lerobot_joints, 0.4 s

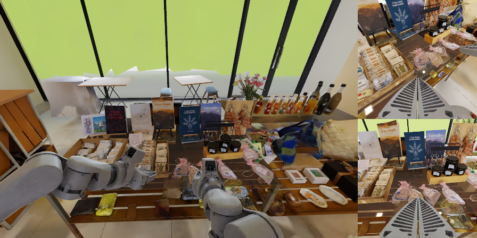R joints -75 7 -29 -146 -1 -68 -28, 484 -74 147, 82 0 -58, -1 -100 -1, 0. L joints 59 59 0 -141 -76 62 18, 476 131 148, 58 -41 -71, -57 -82 0, 0. Base. Camera 49 24 674, 87 0 -50, 0 -100 0
{"right_j1.pos": -75.0, "right_j2.pos": 6.5, "right_j3.pos": -28.7, "right_j4.pos": -146.0, "right_j5.pos": -1.3, "right_j6.pos": -67.7, "right_j7.pos": -28.3, "right_grip.pos": 0, "left_j1.pos": 58.6, "left_j2.pos": 58.6, "left_j3.pos": 0.0, "left_j4.pos": -140.7, "left_j5.pos": -75.5, "left_j6.pos": 61.6, "left_j7.pos": 17.9, "left_grip.pos": 0, "forward.pos": 0.0, "left.pos": 0.0, "turn_left.pos": 0.0}

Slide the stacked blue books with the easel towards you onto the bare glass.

{"right_j1.pos": -75.0, "right_j2.pos": 6.5, "right_j3.pos": -28.8, "right_j4.pos": -146.1, "right_j5.pos": -1.3, "right_j6.pos": -67.7, "right_j7.pos": -28.3, "right_grip.pos": 0, "left_j1.pos": 58.6, "left_j2.pos": 58.6, "left_j3.pos": 0.0, "left_j4.pos": -140.7, "left_j5.pos": -75.5, "left_j6.pos": 61.6, "left_j7.pos": 17.9, "left_grip.pos": 0, "forward.pos": 19.8, "left.pos": 1.5, "turn_left.pos": 0.0}
